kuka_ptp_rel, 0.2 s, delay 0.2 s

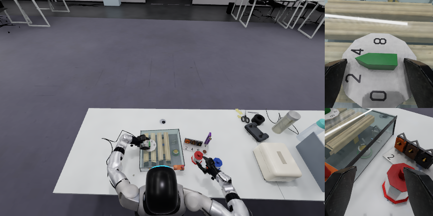R joints 76 -74 -40 -26 70 -10 29, 213 -244 154, 78 48 -40, 52 -85 0, 49. L joints -64 45 -69 46 -50 -5 -70, 355 78 98, 7 -81 -59, -100 -8 0, 62. Camera -108 13 1027, 65 -3 -76, -3 -100 2

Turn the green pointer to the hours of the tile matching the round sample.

R: GRIP(50.4)
L: PTP_REL {A1 2.38, A2 5.86, A3 0.57, A4 -13.43, A5 -3.56, A6 7.20, A7 12.85}
L: GRIP(62.5)
